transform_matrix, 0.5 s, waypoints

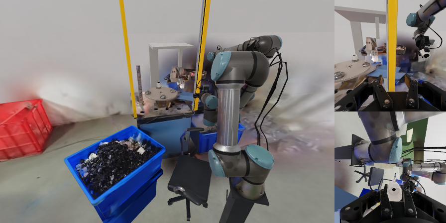R 133 -454 871, 0 90 -43, -5 43 90, 37. L 275 -232 844, 23 -94 -26, -97 -24 2, 64. Camera 292 887 1325, 19 -84 -51, -98 -22 0
right matrix: -0.999 -0.045 0.004 0.133 -0.016 0.434 0.901 -0.454 -0.042 0.900 -0.434 0.871; gripper: 0.037
left matrix: 0.078 -0.970 0.231 0.275 -0.246 -0.244 -0.938 -0.232 0.966 0.016 -0.258 0.844; gripper: 0.064

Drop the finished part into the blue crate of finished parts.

right matrix: -0.985 -0.010 0.170 0.062 0.119 0.674 0.729 -0.609 -0.122 0.739 -0.663 0.751; gripper: 0.000
left matrix: 0.106 -0.957 0.270 0.391 -0.289 -0.290 -0.912 -0.278 0.952 0.019 -0.307 0.749; gripper: 0.054
